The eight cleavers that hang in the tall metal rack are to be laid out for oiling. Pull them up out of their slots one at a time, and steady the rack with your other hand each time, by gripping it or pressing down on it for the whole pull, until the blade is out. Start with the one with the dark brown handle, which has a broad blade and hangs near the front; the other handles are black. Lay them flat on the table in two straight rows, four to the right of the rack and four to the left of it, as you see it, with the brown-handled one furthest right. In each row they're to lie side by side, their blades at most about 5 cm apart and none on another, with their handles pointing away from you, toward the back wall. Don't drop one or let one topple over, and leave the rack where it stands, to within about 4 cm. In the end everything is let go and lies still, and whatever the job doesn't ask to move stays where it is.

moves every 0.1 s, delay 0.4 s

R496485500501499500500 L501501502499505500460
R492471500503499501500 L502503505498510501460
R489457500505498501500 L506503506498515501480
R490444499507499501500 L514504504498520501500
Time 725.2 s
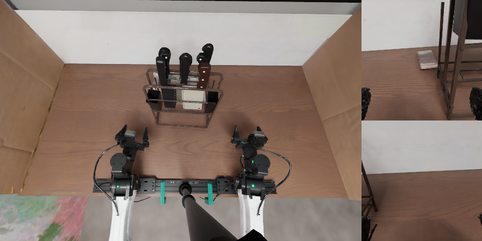C568 R574675316506504600600499494092 L455680311518508598598502482092

R491442499507501501500 L518503503498523502500
R490443499507501502500 L518502502498523502500
R490446499507502502500 L518500502499524502500
R490447499507503503500 L517492503501524502500
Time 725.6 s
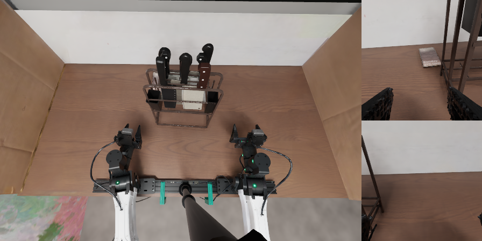C568 R571670316502504600600499498092 L452682313521511597598501479051

R489448499507504503500 L515488504503523503500
R487448499507505503473 L514484504504523503500
R486448498507506503473 L512484505505522504500
R489451498507507503487 L511484505506521504500
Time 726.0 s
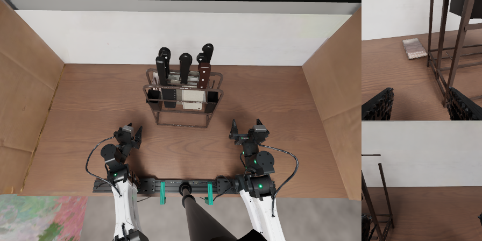C568 R565656316498499600600499502092 L454687314537518591593498463051

R489454498507508503500 L509484506506521505500
R486455499506509503500 L508484506506521505500
R485460499505508502500 L507485506507520504500
R484463499504509502500 L506485506508520504500
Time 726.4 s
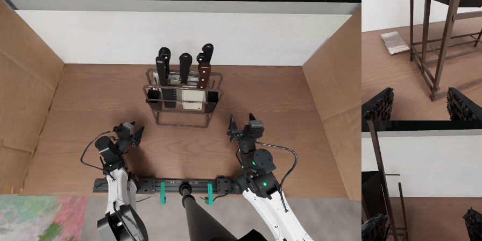C568 R555644316495495600600500505066 L456689316553523581584493447051

R481464498504508502500 L506487507508521504500
R480466498504508502500 L504486508509519505500
R478468499503508502500 L503485509512520505500
R476469499503507501500 L503485509512520505500
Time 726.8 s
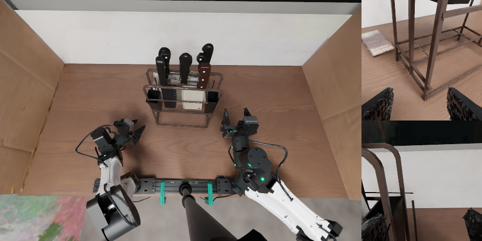C568 R546633316496490599600501504066 L457690317567526570574490433051

R476471499503506501500 L502485511514519505500
R474472498502506501500 L500484511518514506500
R473472498502505501500 L499484509519509506500
R474472498502504501500 L500485506515505503500
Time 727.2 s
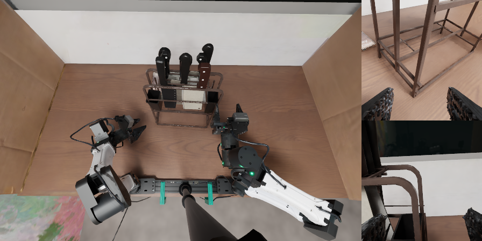C568 R536625317500486599600502501066 L458691318578529555561482423051

R483481498501504499500 L501486505510503500500
R488479497501503501500 L500486505508502499500
R488480497 L500486504507502499500
R485480498 L500488504506502499500
